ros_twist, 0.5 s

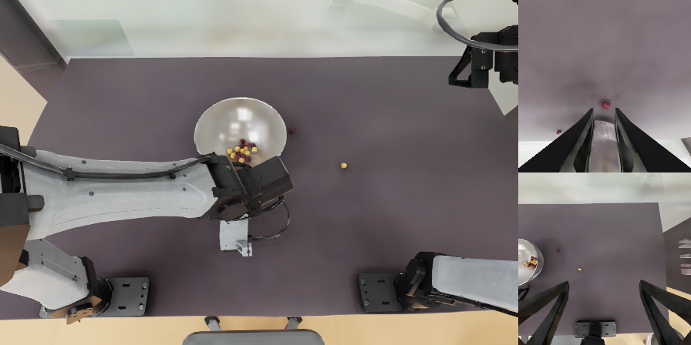R 279 -357 310, 47 0 -88, 0 -100 0, 98. L 192 40 34, 38 3 -93, -6 100 0, 29. Camera -33 -2 617, 45 -2 -89, -2 -100 1

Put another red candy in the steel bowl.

right_twist: {linear: {x: 0.000, y: 0.000, z: 0.000}, angular: {x: 0.00, y: 0.00, z: 0.00}}
right_gripper: {position: 0.098}
left_twist: {linear: {x: 0.012, y: 0.001, z: -0.028}, angular: {x: -0.01, y: 0.00, z: 0.00}}
left_gripper: {position: 0.030}
